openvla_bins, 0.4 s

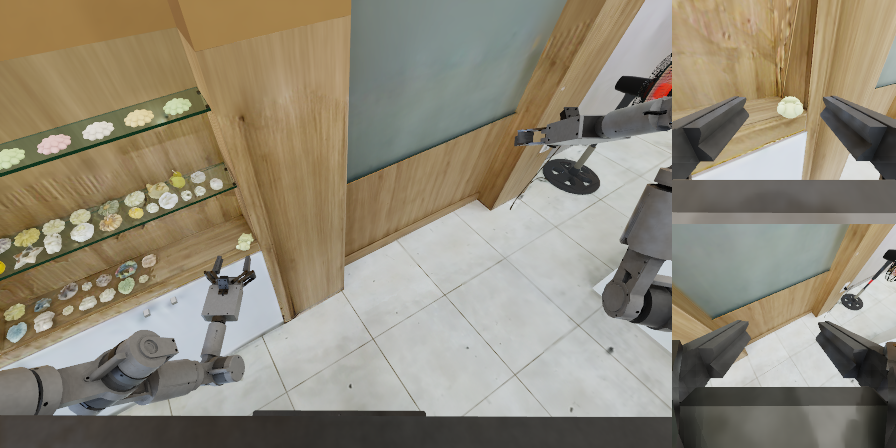R 472 -195 755, 3 -13 99, 100 0 -3, 74. L -321 107 1013, -1 -75 66, 100 -1 0, 74. Base. Camera 967, -1 -64 -77

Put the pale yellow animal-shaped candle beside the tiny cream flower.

128 128 128 128 128 128 255 128 128 128 128 128 128 255 131 127 126
